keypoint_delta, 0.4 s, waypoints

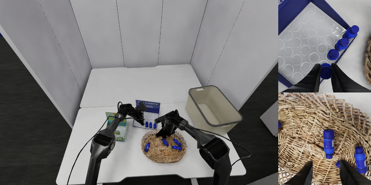R 152 867 431, -4 100 -1, 89 4 45, 37. L -3 877 576, 44 87 22, 47 -1 -88, 15. Camera 994, -2 72 69, 100 3 0

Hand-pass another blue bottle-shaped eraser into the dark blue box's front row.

R500521502503502502509497509 L500503502496498517510497490
